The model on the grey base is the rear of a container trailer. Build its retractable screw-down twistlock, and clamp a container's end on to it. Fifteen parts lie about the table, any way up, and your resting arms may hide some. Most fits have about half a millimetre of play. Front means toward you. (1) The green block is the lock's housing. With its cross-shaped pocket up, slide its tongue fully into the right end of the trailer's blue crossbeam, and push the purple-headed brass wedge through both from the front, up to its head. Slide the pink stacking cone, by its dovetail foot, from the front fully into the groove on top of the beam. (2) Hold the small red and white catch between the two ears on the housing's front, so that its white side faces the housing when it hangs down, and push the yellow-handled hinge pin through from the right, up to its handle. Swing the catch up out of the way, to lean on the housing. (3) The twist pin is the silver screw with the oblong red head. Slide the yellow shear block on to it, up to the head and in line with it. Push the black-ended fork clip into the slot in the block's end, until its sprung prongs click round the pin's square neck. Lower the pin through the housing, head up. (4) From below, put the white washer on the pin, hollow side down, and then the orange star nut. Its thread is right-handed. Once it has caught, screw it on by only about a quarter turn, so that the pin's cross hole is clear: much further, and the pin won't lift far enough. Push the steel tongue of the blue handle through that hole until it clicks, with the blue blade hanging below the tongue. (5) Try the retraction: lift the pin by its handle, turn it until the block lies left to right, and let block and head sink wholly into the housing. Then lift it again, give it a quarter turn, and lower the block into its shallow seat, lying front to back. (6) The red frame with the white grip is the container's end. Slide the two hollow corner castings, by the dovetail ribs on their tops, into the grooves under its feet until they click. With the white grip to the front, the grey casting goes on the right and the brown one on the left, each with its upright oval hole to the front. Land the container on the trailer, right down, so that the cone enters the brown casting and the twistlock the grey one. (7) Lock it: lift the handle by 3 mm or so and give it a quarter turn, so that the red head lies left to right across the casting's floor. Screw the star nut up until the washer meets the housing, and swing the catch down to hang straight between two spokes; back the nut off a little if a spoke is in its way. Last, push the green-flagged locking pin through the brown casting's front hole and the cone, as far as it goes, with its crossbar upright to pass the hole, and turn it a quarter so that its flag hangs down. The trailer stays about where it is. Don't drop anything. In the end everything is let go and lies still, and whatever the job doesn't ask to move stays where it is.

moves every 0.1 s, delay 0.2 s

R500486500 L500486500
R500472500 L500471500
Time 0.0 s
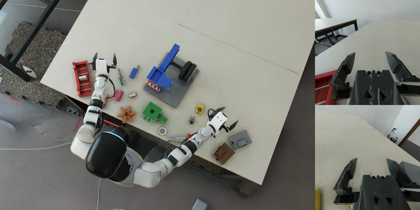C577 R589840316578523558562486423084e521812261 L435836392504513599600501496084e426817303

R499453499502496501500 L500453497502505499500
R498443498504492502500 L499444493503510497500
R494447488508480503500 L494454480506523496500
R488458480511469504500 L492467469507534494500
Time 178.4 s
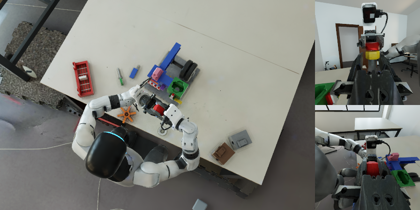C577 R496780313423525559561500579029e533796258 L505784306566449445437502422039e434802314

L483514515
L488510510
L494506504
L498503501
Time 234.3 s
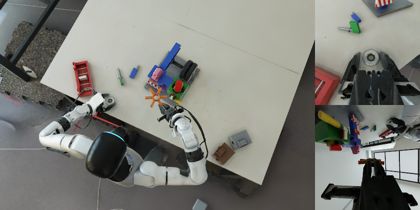C577 R502793317448553567418490444009e538776246 L443849336571550549556500417048e386802284

L500500500500499500461
L500500500500499500461
L500500500500500500461
hold
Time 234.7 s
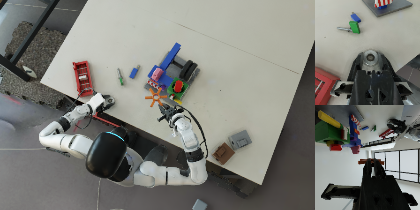C577 R502793317448553567418490444009e538776247 L444849336571550549556500417039e386802284

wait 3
R499501509502505496491 L500491500
R499502518504510492491 L500481500
R496502519504511490491 L509469501500504498490
R496503516503510490491 L518463504500509495490
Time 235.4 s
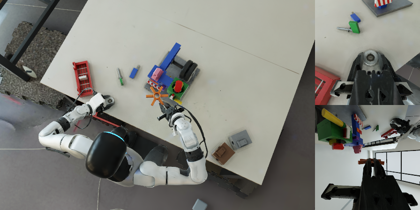C577 R503792321455553572414497449009e538777249 L443847335571551548556501417039e385800284

R497503514503510491491 L522463505500511495490
R498503507501506494491 L524464504500512495490
R498503502500502498491 L525466503500514494490
R499502499 L526466503500514494490
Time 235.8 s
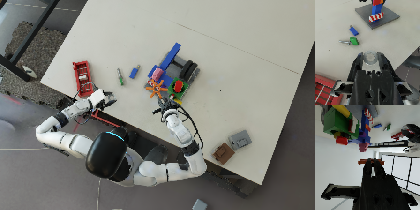C577 R502792326469553579409508459009e537777254 L449837337578548541547500412039e385796288

R498501499 L524467502499514495490
R498500500 L522469500498513496490
R497500500 L521469500498513496490
R498500500 L520467500498512496490
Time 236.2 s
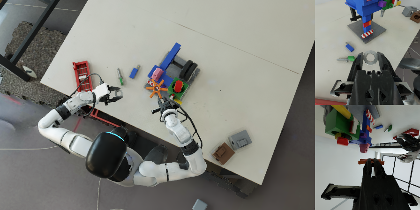C577 R502793326471554579409509460009e537777255 L459824338587541527530498405039e387794295

L520466499498511496490
L520466498498511496490
L520465497498510495490
L519465497498509495490
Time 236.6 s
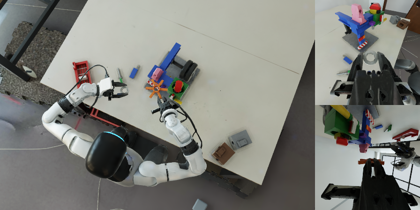C577 R502793326470554579409509460009e537777255 L467812338592537512514497401039e392792301

L519465497498509496490
L521465497499508496490
L521466496498507496490
L520468496498506496490
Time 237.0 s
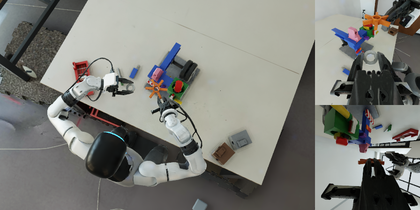C577 R502793326470554579409509460009e537777255 L475799337595532500502497400039e397790308

L522468497499505497490
L524469497499505498490
L522474497499504499490
L523481497500502502490
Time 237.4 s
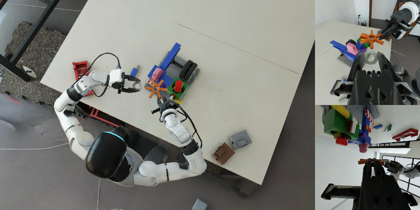C577 R502793326470554579409509460009e537777255 L483788335596528492493497400039e405788314

L524486496501501505490
L524488496502501506490
L520491498501500506490
L515493500501499504490
